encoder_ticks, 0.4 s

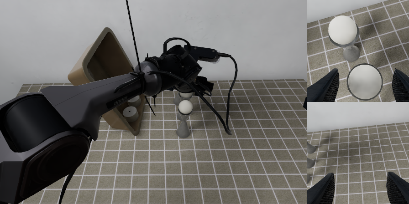R joints -4 42 -37 4 35 1, 249 -297 273, 82 1 -57, -5 -99 -9, 57. L joints -45 127 -110 22 42 -38, 448 -76 145, 59 -20 -78, -33 -94 0, 57. Camera 17 20 535, 69 1 -72, -1 -100 -3
1999,2527,1624,2093,2448,2061,57,1540,3487,799,2301,2531,1612,57

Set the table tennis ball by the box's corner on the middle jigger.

1999,2527,1624,2093,2448,2061,58,1581,3373,863,2246,2567,1697,58
